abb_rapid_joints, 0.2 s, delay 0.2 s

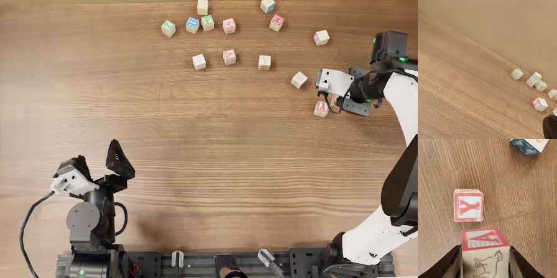R joints -11 107 78 -48 -10 -86, 393 -299 90, 26 13 -96, 94 -27 21, 33. L joints -2 2 2 -10 -10 -29, 238 273 169, 98 15 -15, 20 -87 45, 91. Camera 29 33 893, 31 0 -95, -2 -100 -1
T_ROB_R: MoveAbsJ [-11.1,106.9,77.8,-47.7,-9.8,-85.6], vmax, fine, tool0;
T_ROB_R: g_MoveTo 32.9;
T_ROB_L: MoveAbsJ [-1.8,1.7,1.9,-9.9,-10.5,-28.8], vmax, fine, tool0;
T_ROB_L: g_MoveTo 91.0;

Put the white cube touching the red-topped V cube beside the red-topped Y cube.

T_ROB_R: MoveAbsJ [-14.9,107.2,76.1,-47.6,-10.9,-87.9], vmax, fine, tool0;
T_ROB_R: g_MoveTo 0.0;
